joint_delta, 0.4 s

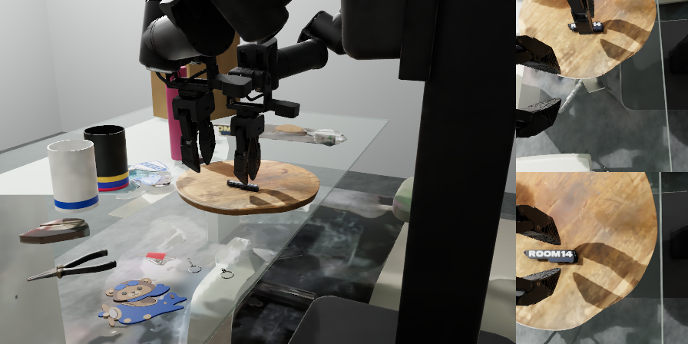R joints -27 -9 69 -83 70 -25 82, 247 61 46, 0 0 -100, 1 100 0, 38. L joints -14 57 -35 -108 -54 -54 -63, 282 228 129, 0 -16 -99, 0 99 -16, 39. Camera -255 1147 481, 38 -87 -33, -92 -40 1

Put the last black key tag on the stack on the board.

R514429461364451492536501 L500500500500500500500501
